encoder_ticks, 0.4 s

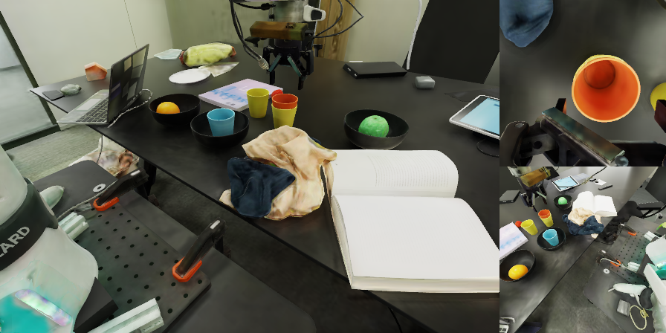R joints 2 46 9 -87 -11 131 7, 697 116 139, 0 -2 -100, -14 99 -2, 88. Camera 47 -307 419, 60 53 -60, 65 -76 -2
2073,2567,2153,1061,1922,3542,2133,88

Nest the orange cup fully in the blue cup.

2062,2572,2161,1050,1933,3556,2119,89
